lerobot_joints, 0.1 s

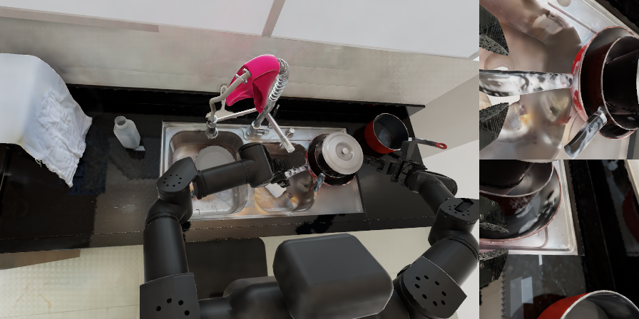R joints -66 -67 108 -44 -101 14 41, 479 -586 38, 59 30 -75, 7 -94 -33, 23. L joints -59 9 -83 -85 56 50 2, 402 -203 38, 17 -58 -80, -96 -28 -1, 63. Camera 149 202 1004, 30 -21 -93, -6 -98 20
{"right_j1.pos": -65.6, "right_j2.pos": -67.0, "right_j3.pos": 108.5, "right_j4.pos": -44.3, "right_j5.pos": -101.5, "right_j6.pos": 13.8, "right_j7.pos": 40.7, "right_grip.pos": 24, "left_j1.pos": -59.4, "left_j2.pos": 8.8, "left_j3.pos": -83.4, "left_j4.pos": -84.8, "left_j5.pos": 56.4, "left_j6.pos": 50.4, "left_j7.pos": 2.1, "left_grip.pos": 66}

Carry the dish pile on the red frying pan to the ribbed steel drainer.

{"right_j1.pos": -63.6, "right_j2.pos": -65.9, "right_j3.pos": 108.4, "right_j4.pos": -44.0, "right_j5.pos": -102.7, "right_j6.pos": 12.0, "right_j7.pos": 40.0, "right_grip.pos": 15, "left_j1.pos": -58.4, "left_j2.pos": 7.2, "left_j3.pos": -84.6, "left_j4.pos": -81.6, "left_j5.pos": 54.9, "left_j6.pos": 48.4, "left_j7.pos": 1.0, "left_grip.pos": 66}
